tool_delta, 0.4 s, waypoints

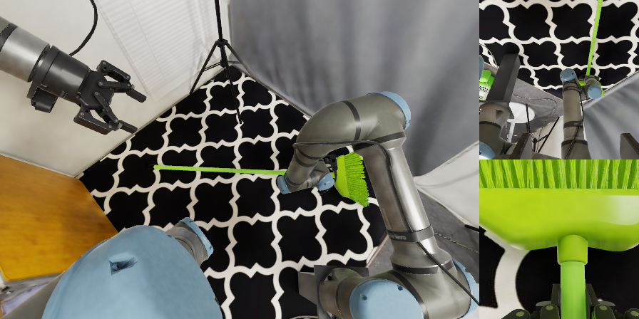R 428 1111 420, 51 86 -2, -5 1 -100, 23. L -232 394 296, 63 78 -3, 5 0 100, 79. Camera 1176, -2 91 42, 100 2 0

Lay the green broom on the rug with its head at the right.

R498501506500500500477 L500500500500500500499
